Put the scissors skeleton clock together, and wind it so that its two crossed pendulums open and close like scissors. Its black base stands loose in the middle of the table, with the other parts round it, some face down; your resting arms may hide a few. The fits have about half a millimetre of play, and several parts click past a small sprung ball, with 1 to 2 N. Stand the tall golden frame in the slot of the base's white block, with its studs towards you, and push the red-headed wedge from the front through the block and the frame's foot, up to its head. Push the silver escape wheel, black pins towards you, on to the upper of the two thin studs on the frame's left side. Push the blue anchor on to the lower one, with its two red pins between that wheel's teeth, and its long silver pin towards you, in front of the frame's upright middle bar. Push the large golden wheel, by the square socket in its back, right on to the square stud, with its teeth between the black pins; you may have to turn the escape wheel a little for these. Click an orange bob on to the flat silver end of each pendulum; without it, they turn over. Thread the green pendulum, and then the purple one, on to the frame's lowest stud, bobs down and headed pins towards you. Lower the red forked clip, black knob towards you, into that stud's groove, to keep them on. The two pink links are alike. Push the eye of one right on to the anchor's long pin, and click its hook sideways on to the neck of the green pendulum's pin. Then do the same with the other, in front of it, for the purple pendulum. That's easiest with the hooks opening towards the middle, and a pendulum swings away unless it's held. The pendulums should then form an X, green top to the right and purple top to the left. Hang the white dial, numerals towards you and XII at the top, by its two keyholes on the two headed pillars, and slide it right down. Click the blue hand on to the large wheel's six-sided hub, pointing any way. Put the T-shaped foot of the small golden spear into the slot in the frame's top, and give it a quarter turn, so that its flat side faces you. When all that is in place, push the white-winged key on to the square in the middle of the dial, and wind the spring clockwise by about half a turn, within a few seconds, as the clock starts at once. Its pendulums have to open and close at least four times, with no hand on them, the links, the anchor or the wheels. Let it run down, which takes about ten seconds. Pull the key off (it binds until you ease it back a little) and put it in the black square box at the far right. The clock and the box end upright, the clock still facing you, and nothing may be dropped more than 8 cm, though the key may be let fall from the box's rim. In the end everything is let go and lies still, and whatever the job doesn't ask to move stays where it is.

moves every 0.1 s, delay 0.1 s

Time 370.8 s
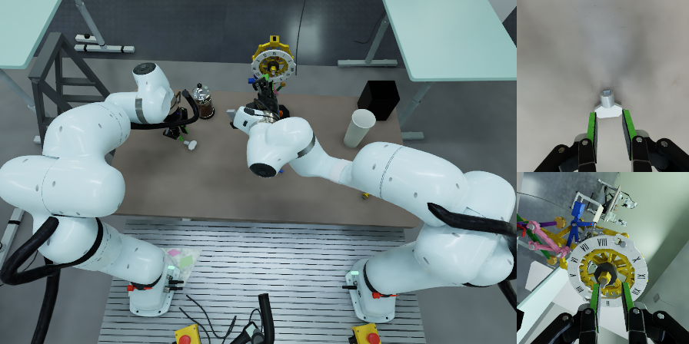C564 R510684415506526597455414525029e597632287 L427750411511599497540499592033e407633305

R511549472470506505512
R510547473469505505509
R510546473469505505500
R510545474469506506500
R508544474469506506500
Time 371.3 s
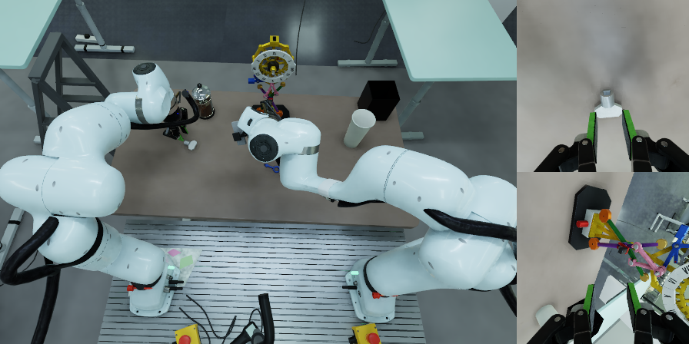C564 R515710401510573567470438572041e598632286 L427750411511599497540499592033e407633305

R508547473469505506500
R507547473469505506500
R508548472470505506500
R508551471470505506500
R506545475476504505500
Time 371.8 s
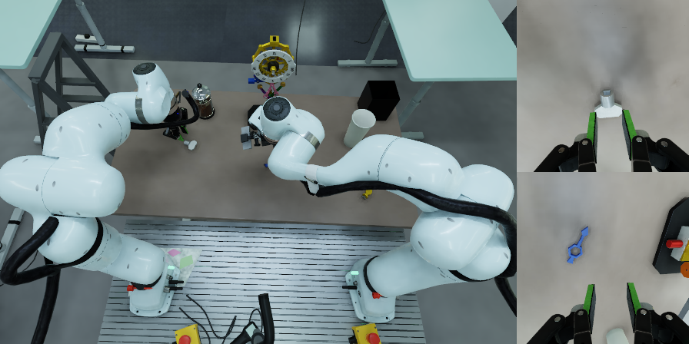C564 R520737386505598517485484598041e596633294 L427750411511599497540499592033e407633305

R506539481482502504500
R502528489491501503500
R500522495496500502500
R498509501
R498501500
